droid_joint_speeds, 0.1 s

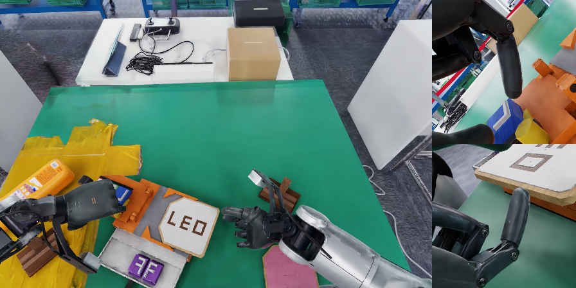R joints -33 -20 59 -80 -82 -33 39, 387 -58 95, 9 99 -8, 1 -8 -100, 29, tips 76 129 62, 55 130 143, 33 95 74, 11 104 76, -11 113 68. L joints -37 40 -56 -81 -73 6 -33, 402 236 105, 40 -8 -91, -1 100 -9, 25, tips 46 -127 87, 4 -130 146, -10 -96 73, -31 -98 75, -50 -97 68. Camera 153 -23 734, 59 -2 -81, -2 -100 1

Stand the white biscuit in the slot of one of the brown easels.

[0.00, 0.00, 0.00, 0.00, 0.00, 0.00, 0.00, 0.68, 0.000, 0.000, 0.000, 0.000, 0.000, 0.000, 0.000, 0.000, 0.000, 0.000, 0.000, 0.000, 0.000, 0.000, 0.000, -0.09, 0.02, -0.14, 0.06, 0.02, 0.08, 0.03, 0.69, 0.000, 0.000, 0.000, 0.000, 0.000, 0.000, 0.000, 0.000, 0.000, 0.000, 0.000, 0.000, 0.000, 0.000, 0.000]
